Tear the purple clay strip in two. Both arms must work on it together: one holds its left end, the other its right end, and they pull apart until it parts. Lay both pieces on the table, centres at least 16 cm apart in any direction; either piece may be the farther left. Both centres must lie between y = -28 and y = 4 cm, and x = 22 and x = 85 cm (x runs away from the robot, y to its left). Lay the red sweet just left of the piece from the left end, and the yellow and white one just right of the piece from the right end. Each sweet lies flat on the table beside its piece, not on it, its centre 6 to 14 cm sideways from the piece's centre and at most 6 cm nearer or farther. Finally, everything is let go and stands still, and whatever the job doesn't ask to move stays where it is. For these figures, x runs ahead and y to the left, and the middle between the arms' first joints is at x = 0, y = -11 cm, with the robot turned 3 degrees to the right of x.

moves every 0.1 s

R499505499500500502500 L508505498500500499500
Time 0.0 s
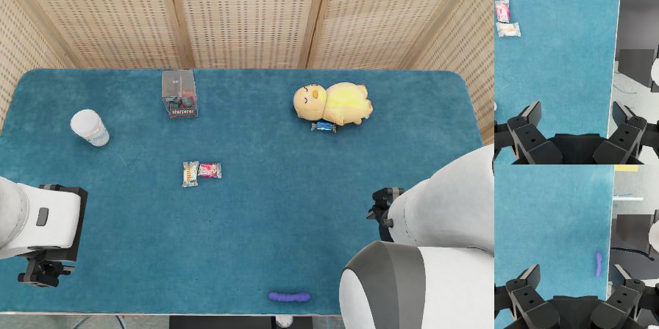C569 R549643264498600500498500400085e546559145 L422642266498600501500501400085e422559147

R498511498500500503500 L516510497500500498500
R497523496499500507493 L534523493500500495493
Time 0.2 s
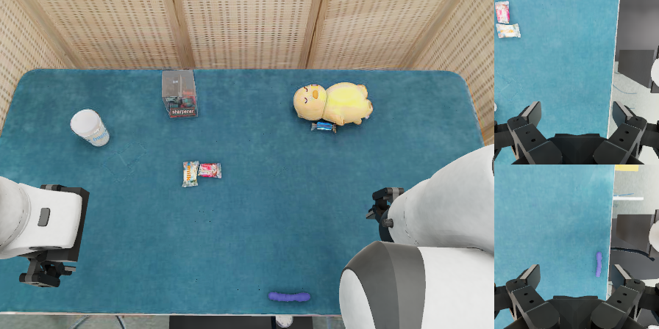C569 R549643264498600500497500400084e546559145 L424643266499600501500501400084e422559147

R495534494499500510493 L551534490500500493493
R493549491498500514489 L566546487500500491489
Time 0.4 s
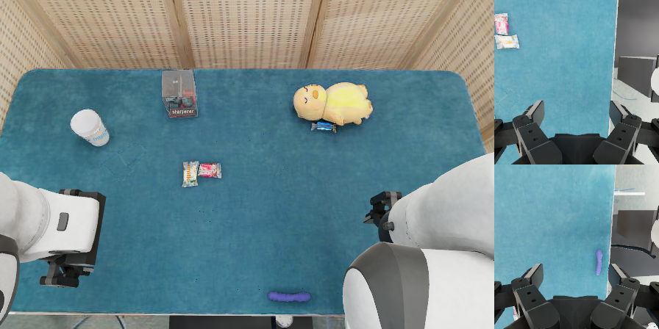C569 R548646263495600500497500400078e546559145 L429645265502600501499501400078e421559147

R491559489497500517493 L574553484500500490494
R488566488497500519488 L577557483500499490490
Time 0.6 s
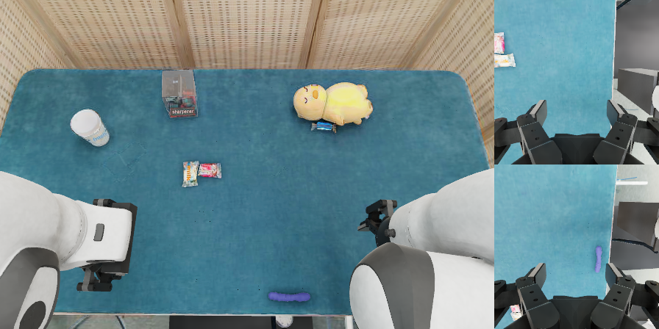C569 R548653262488599500497499400071e547558147 L440652263507600501498501400072e420559147

R487569488497500520492 L577558483499499490494
R486570487497500520487 L576557483499499490490
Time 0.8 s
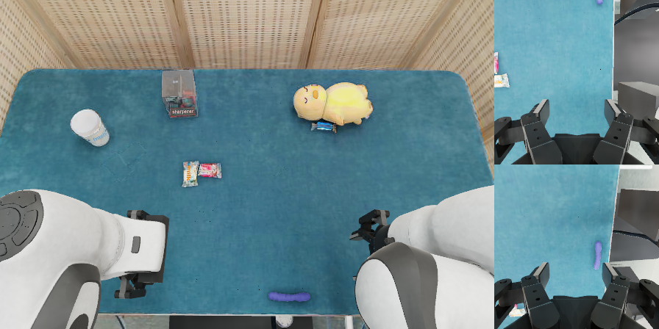C569 R546662260478598499497498400064e550557150 L452660261512599501497501400066e418558150

R486571487497500520492 L576557484499499490494
R485570485497500520487 L576557484499499490490
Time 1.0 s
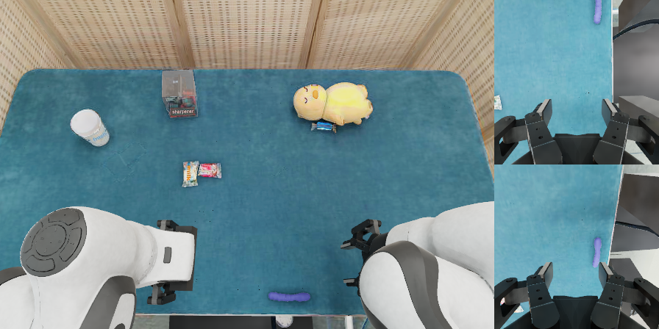C569 R544672258468595498497497400056e552555155 L463667258518598501497502400060e418556155

R485569483496500519492 L575558484498499490494
R484566480496500514493 L574560484498499490489
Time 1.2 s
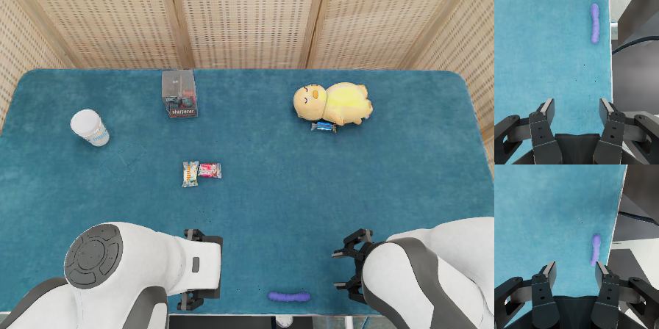C569 R541683255455589498497495400048e556553165 L478676255526597501497502400053e419553166

R484563477497500509500 L573562483498499490494
R484556476497499504500 L566565482498500493494
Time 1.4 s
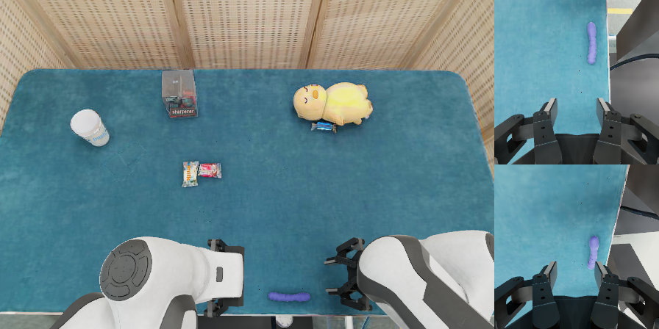C569 R539692253450587497496494400046e557552174 L489684251532595500498501400048e423551176

R484550475 L560567482498501496500
R487540477 L549563485
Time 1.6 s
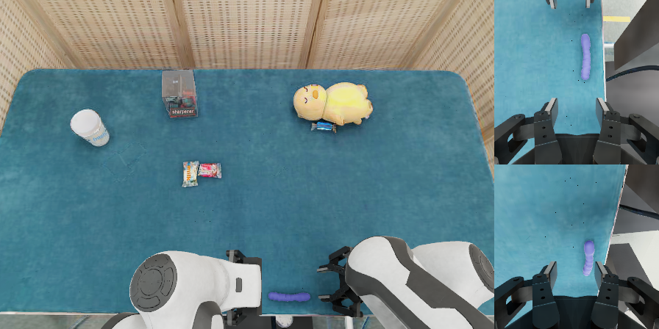C569 R536698249449586496497493400046e556551181 L497692247535594499498500400046e430552186

R489533479 L541559487
R493525482 L530548492
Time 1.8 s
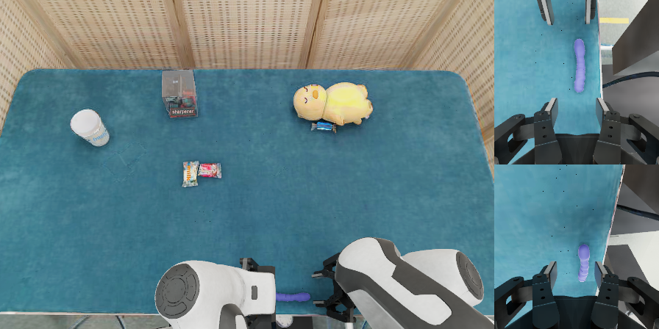C569 R534702247449586495497493400046e555551186 L503699244535594498498499400046e439553193

R495519485 L522538495
R498513490 L513524500
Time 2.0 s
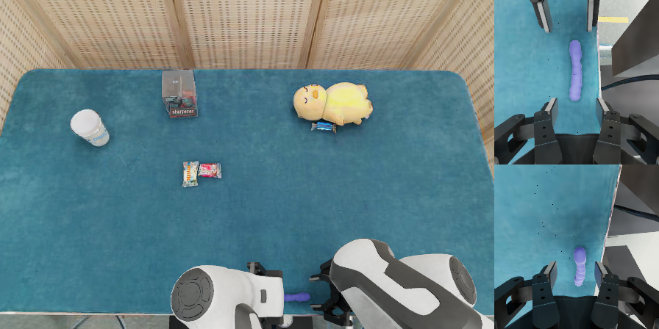C569 R533704245449586495497493400046e554552188 L506704243535594498498499400046e443555198

R500509493 L507514502
R501506495 L504507503
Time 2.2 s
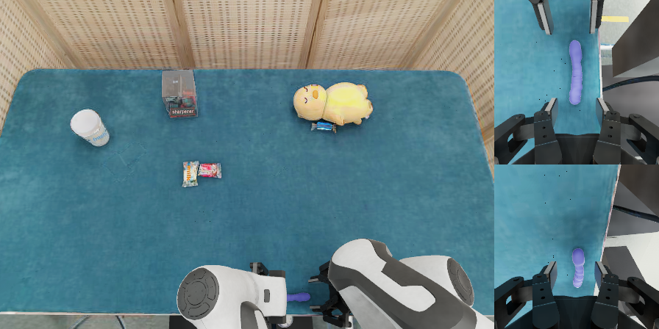C569 R533705245450586495497493400046e553552189 L507706243534594498498498400046e446557200

R501505496 L502504502
R501505496 L501503502
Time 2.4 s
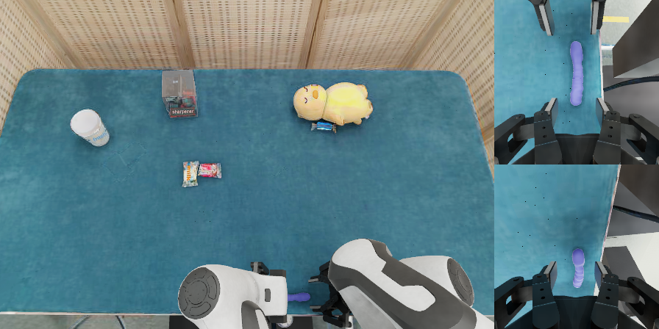C569 R533705245450586495497493400046e553552190 L507706244534594498498499400046e446557200

R501505496 L500504501
R501504496 L501504500
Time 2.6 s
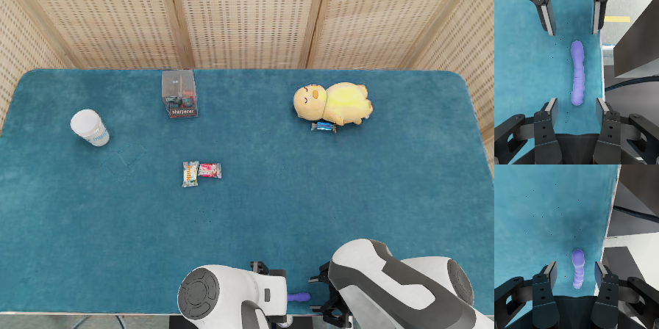C569 R533706244450586495497493400046e553552190 L507706244534594499498499400046e447557201

R501503496 L501504499
R500502498 L501502499
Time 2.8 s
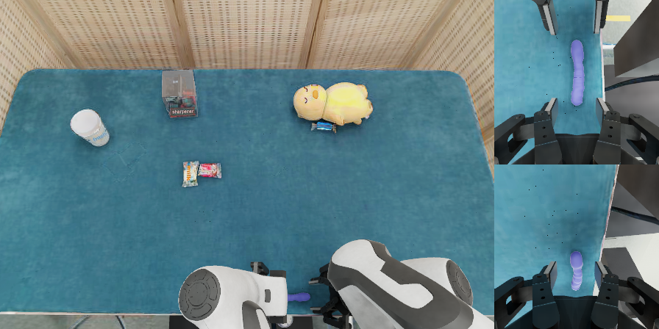C569 R533706244450586495498492400046e553552191 L507707244534594499498499400046e447557201

hold
hold
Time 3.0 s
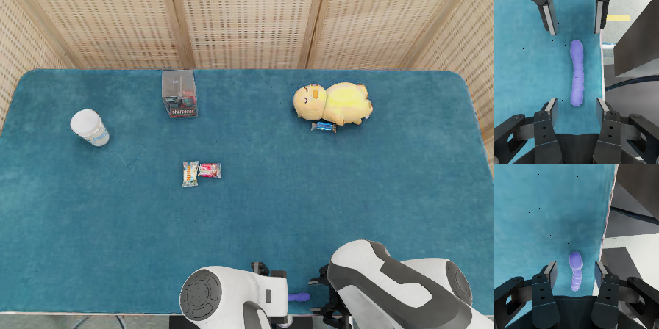C569 R533707243450587495498492400046e553552191 L507707244534594499497499400046e447557201

hold
hold
R496505500 L505504500
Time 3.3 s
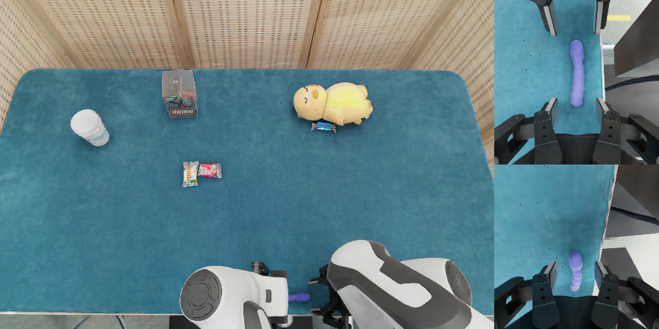C569 R533707243450586495497492400046e553552191 L508707244534594499497500400046e448557201

R491511499 L511509499
R489516499 L512515499
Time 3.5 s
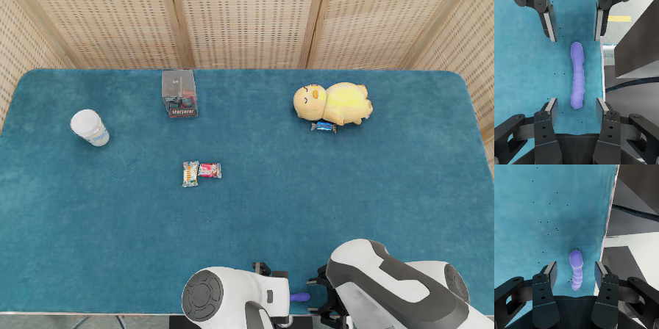C569 R531708243449586496496493400046e552552193 L509708244534594499498500400046e449558202

R489519498 L512519499
R494515501 L508516501
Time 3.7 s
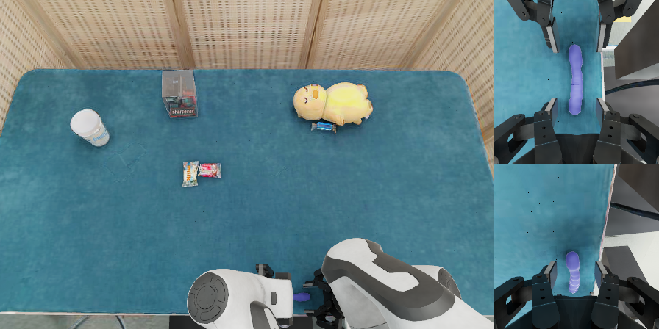C569 R530710242449586496496493400046e550552196 L510710243534594499498500400046e451559204

R497510504 L505511502
R499505506 L503506503
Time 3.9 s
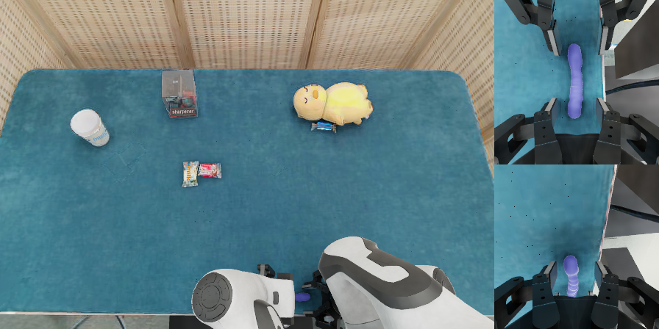C569 R530712242450586495497493400046e548553199 L511712243534594499497499400046e453561206

R498502506 L502502503
R497500505 L501500502
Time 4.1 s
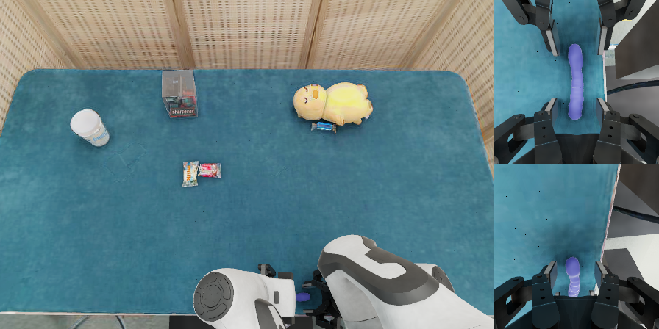C569 R530712242450587495497493400046e548553200 L511713243534594499497499400046e453561206

R497500504 L500499502
R498500502
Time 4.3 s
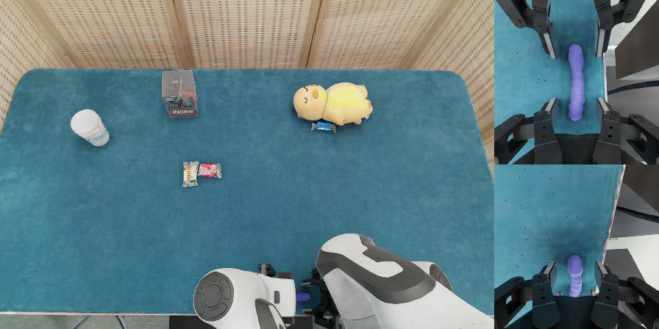C569 R529712243450587495498493400046e547553200 L511712243534594499497500400046e453561206

hold
R500500500500500501460 L499500501500499500460
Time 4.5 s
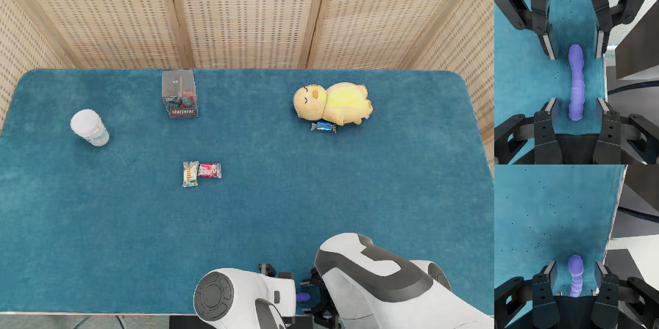C569 R529712243451587495498493400045e547553200 L511712243534594499497500400045e453561206

R500500500500501501460 L499500501500499500460
R500499500500501501460 L500500501500499500460
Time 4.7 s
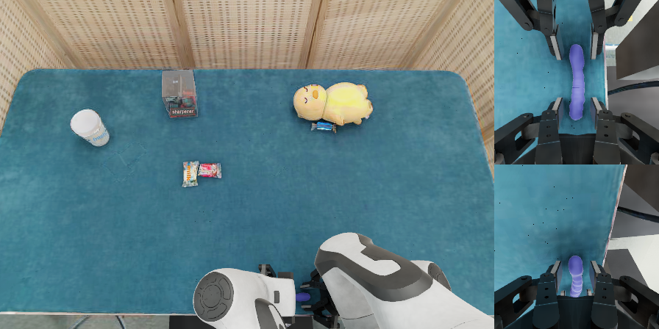C569 R529712243451587495498493400034e547553200 L511712243534594499498500400034e453561206

R500499500500500501466 L500500501500500499466
R500499500500500501474 L500500500500500499476
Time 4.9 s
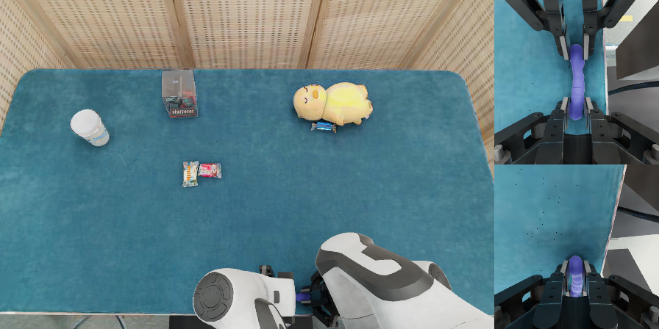C569 R529712243450587495497493400014e547553200 L511712244534594499498500400018e453561206

R500499500500500501483 L500500500500500500482
R500499500500499501488 L500500500500500500482
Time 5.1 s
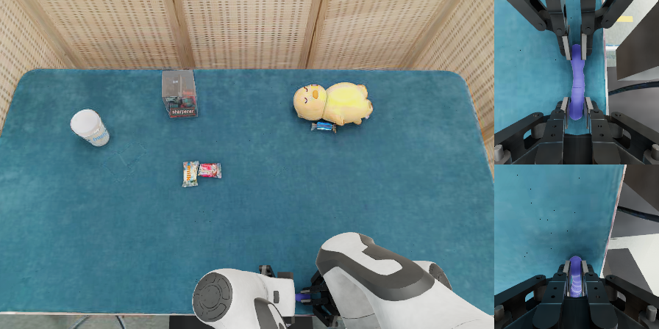C569 R529712243450587495497493400012e547553200 L511712244534594499498500400018e453561206

R499499500500499501488 L500500500500500500482
R499499499500499500488
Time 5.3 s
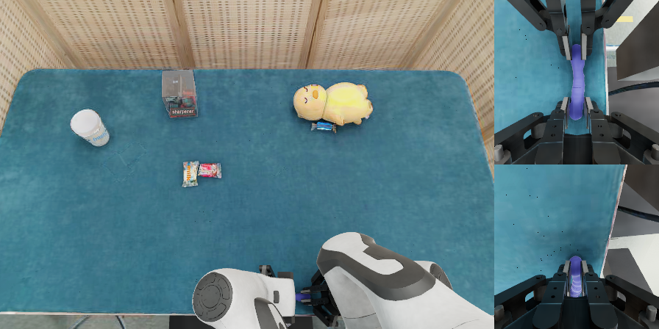C569 R529712243450586495497493400012e547553200 L511712244534594499498500400018e453561206

hold
hold
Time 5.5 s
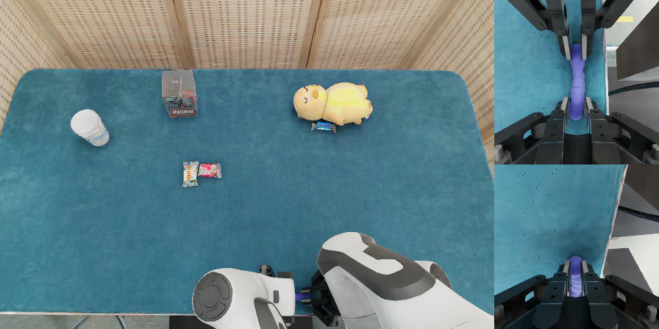C569 R529712243450586495497493400012e547553200 L511712244534594499498500400018e453561206

hold
hold
R499491499 L499491500
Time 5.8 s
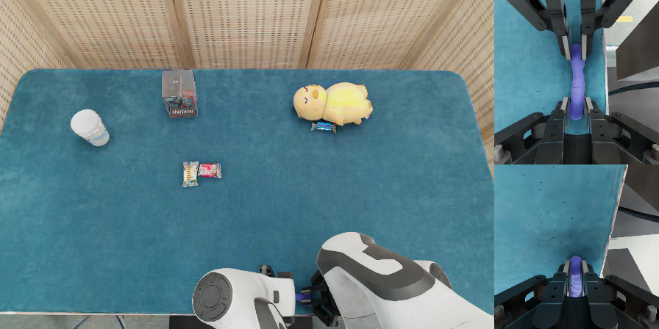C569 R529712243450587495498493400012e547553200 L511712244534594499498500400018e453561206

R500483499 L498482500
R503479500 L491479500
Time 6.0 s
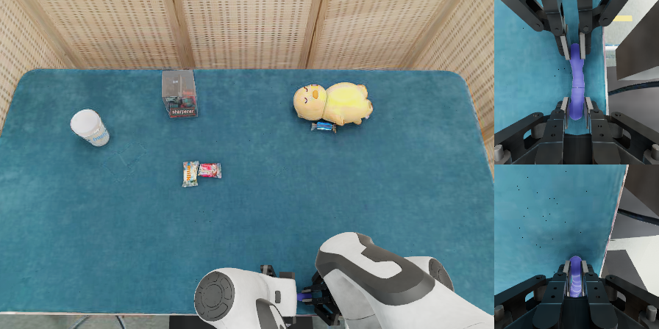C569 R530711244451587493500492400012e548553199 L512711244534594499497500400018e452560206

R506476499 L483476500
R501480506501503502490 L473480503
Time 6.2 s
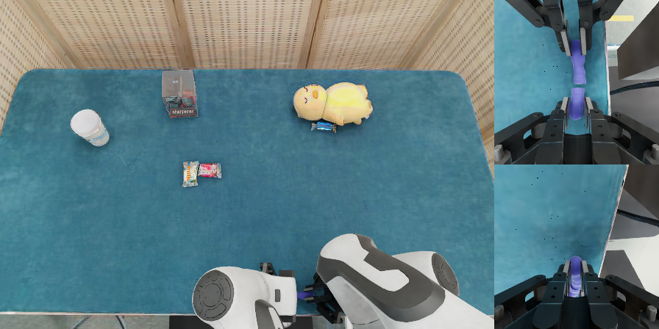C569 R531709244452587492501491400012e550552196 L512710245534594500497501400018e451560205

R497484513502504502490 L466484506
R486489531501503502490 L456487519
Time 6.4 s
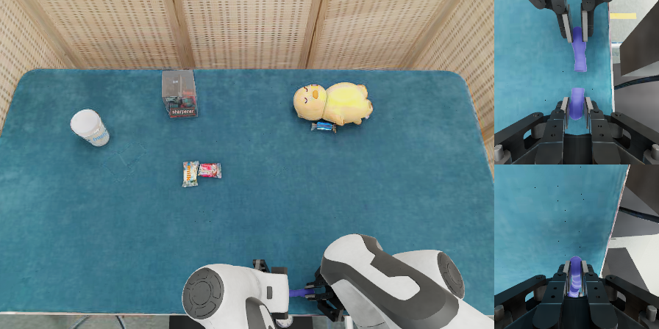C569 R530706247450587494500493400012e551552193 L506708248533594502498503400018e448558203

R479493545 L449490532497500499490
R473496556 L439490545497500499490
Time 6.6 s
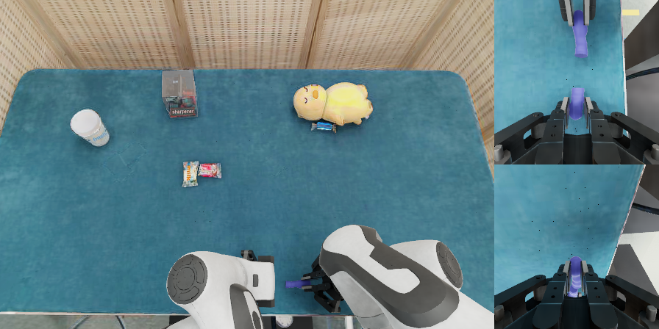C569 R528704253449586495500494400012e550552194 L499707254533595502499502400018e445557204

R471501559 L433491553497500498490
R476514549498502498490 L430491556497501498490
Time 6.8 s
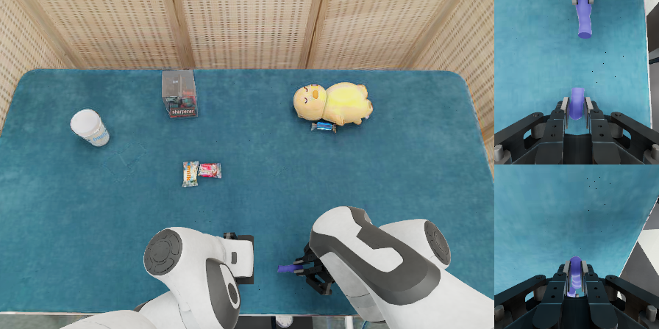C569 R524702261448586496500495400012e548553198 L488707264532595502499502400018e441557206

R482524538498502498490 L431492557497501498490
R490530524498502498490 L440492553498502498490
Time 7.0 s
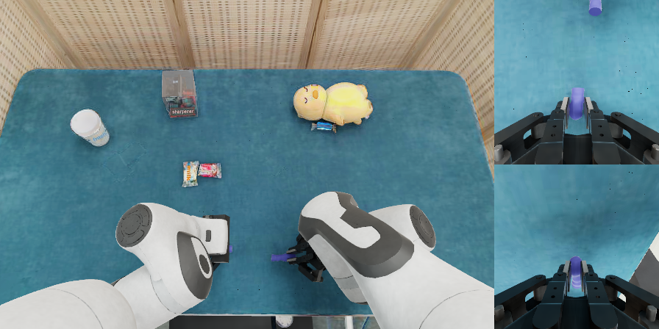C569 R521704266449586495499494400012e544554204 L477706273532595502500502400018e437557209

R496532514498502498490 L448493550498502498490
R500524509 L463503538498502498490
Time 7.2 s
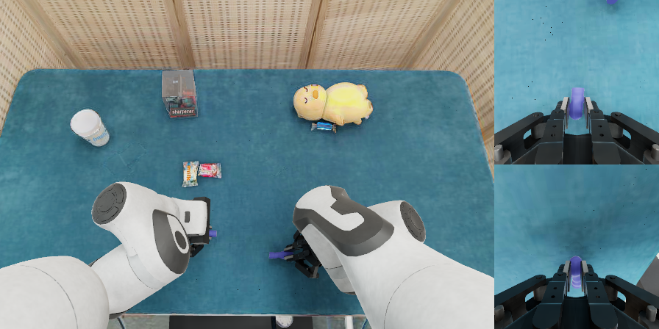C569 R520708267449586494499492400012e541556209 L468705282533594503500503400018e435557211

R501515507 L473513528497502498490
R500508507 L486522515497502499490
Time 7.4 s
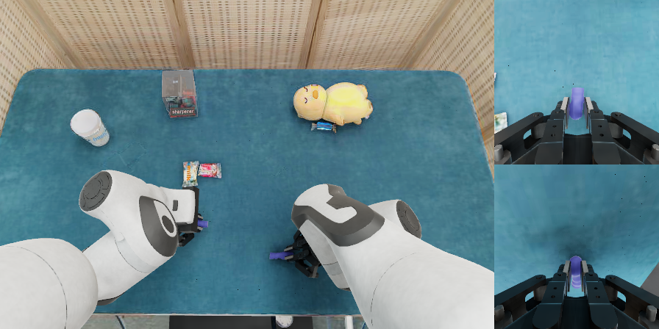C569 R520710267450586493499491400012e540557212 L464705286533594503500503400018e434558213

R499503506 L495526506496503499490
R498502506 L501520501497502499490
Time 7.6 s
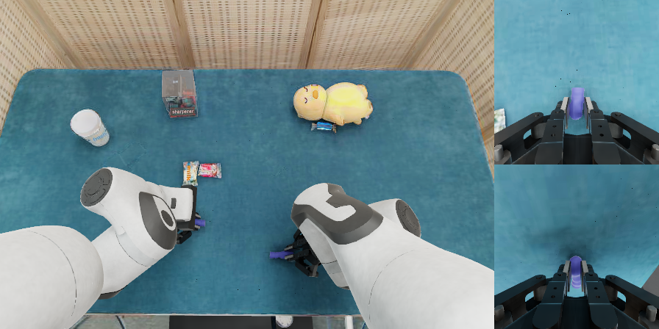C569 R520711268450586493499492400012e539558212 L462710287533594501499502400018e435560218

R498502505 L504512500497501498490
R499502503 L504504500
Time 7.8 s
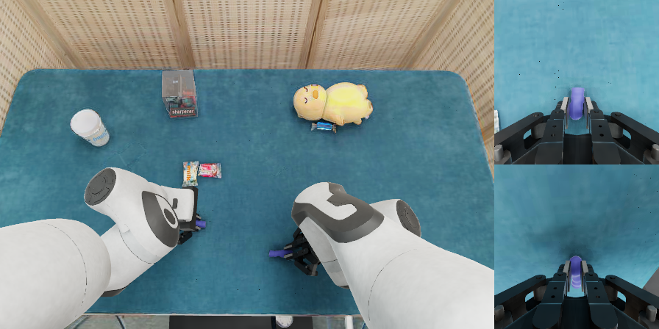C569 R520711269449586494498492400012e539558213 L462712287533595500498501400018e435561220

R500502502 L504499500
R501502501501500499530 L504498500499500498524
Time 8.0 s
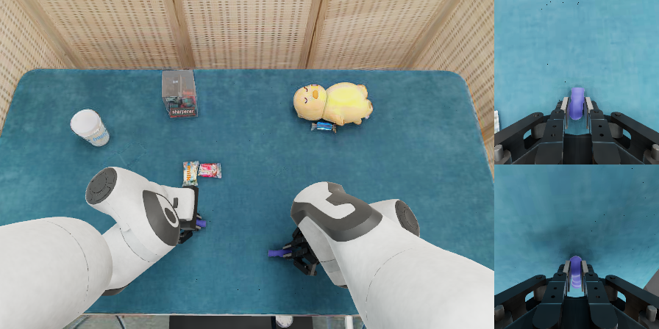C569 R520711269449586494498492400012e539558213 L462712288532595500498501400018e436562221

R502502501501500499530 L504498499499500498524
R503501501501500499529 L503498498499500498524
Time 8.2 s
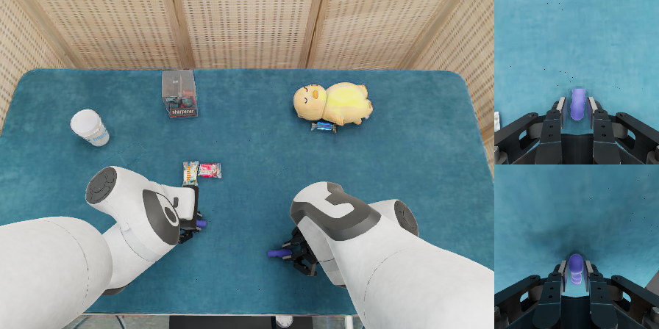C569 R519711269449586495498492400021e539558213 L462712288533594500498501400026e436562221

R503501501500500499521 L502498498499500499516
R503500501500500499513 L501499498499500499507
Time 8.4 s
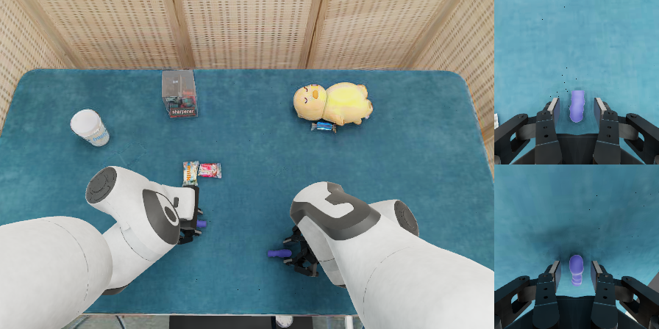C569 R520711269450586495498493400040e538558213 L463712288534594499498500400042e436562221

R502500500500500499505
hold
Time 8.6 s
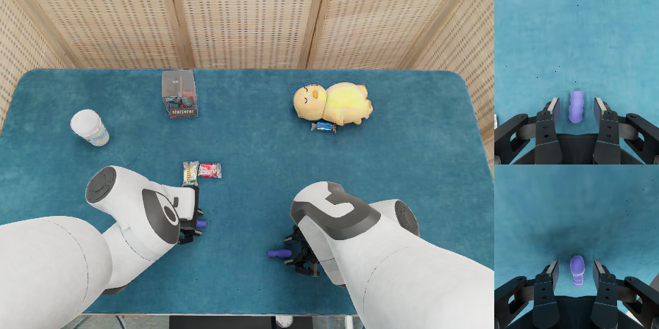C569 R520711269450586495498493400042e538558213 L463712287534594499498499400042e436562221

hold
hold
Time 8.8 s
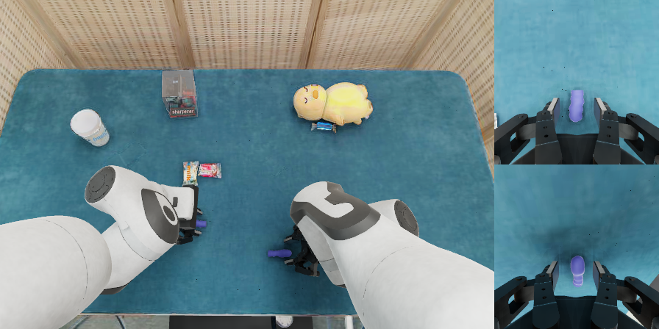C569 R520711269450586495498493400042e538558213 L463712287534594499498499400042e435562221

hold
hold
hold
